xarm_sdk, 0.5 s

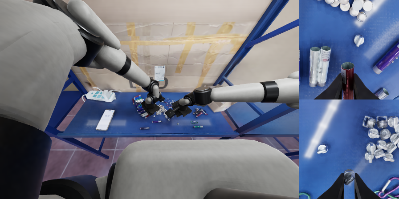R 368 -132 52, 1 -1 -100, 86 51 0, 11. L 383 53 53, 1 1 -100, -76 -65 -2, 11. Base. Camera 67 59 532, 68 -1 -73, -1 -100 0
right.set_servo_cartesian([368.2, -131.8, 52.0, 179.7, 0.5, 120.5])
right.set_gripper_position(102)
left.set_servo_cartesian([383.4, 53.3, 52.9, -179.1, -0.1, -49.7])
left.set_gripper_position(108)
base.move(0.0, 0.0, 0.0)

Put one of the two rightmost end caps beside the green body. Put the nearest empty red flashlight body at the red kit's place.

right.set_servo_cartesian([366.8, -130.6, 52.9, 180.0, 0.3, 120.5])
right.set_gripper_position(32)
left.set_servo_cartesian([381.7, 52.5, 53.9, -179.7, 0.0, -49.5])
left.set_gripper_position(38)
